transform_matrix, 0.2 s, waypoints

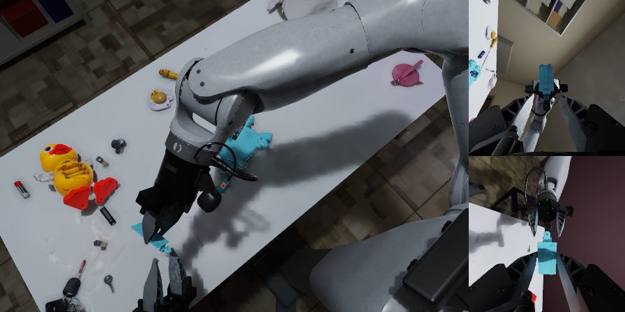R 316 235 245, -27 81 -51, 1 54 84, 28. L 272 244 240, 72 -59 37, 0 53 85, 42. Camera 211 157 747, 23 -20 -95, -66 -75 0
right matrix: -0.962 0.013 -0.273 0.316 -0.223 0.537 0.813 0.235 0.157 0.843 -0.514 0.245; gripper: 0.028
left matrix: 0.693 0.002 0.721 0.272 0.610 0.532 -0.588 0.244 -0.384 0.847 0.367 0.240; gripper: 0.042

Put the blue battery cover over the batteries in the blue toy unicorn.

right matrix: -0.959 0.010 -0.283 0.313 -0.233 0.539 0.809 0.235 0.161 0.842 -0.515 0.245; gripper: 0.020
left matrix: 0.696 0.009 0.718 0.272 0.611 0.519 -0.598 0.243 -0.378 0.855 0.356 0.240; gripper: 0.083
